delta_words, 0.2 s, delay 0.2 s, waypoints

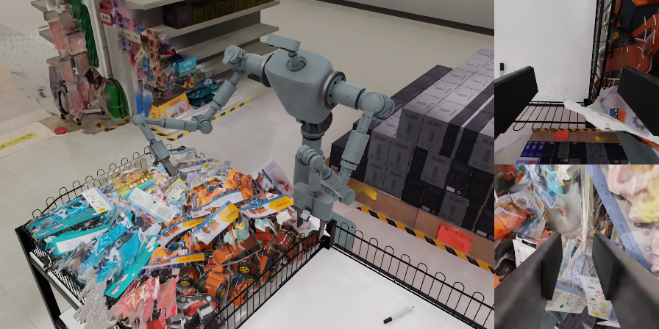R -369 1250 1751, 48 82 -31, -44 53 72, 32. L 240 1136 1229, 1 100 0, -75 1 66, 87. Camera 1458, 0 56 83, 100 0 0

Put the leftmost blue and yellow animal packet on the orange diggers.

R down 11 away 1 tipaway 0 open 1 L near 1 tipaway 0
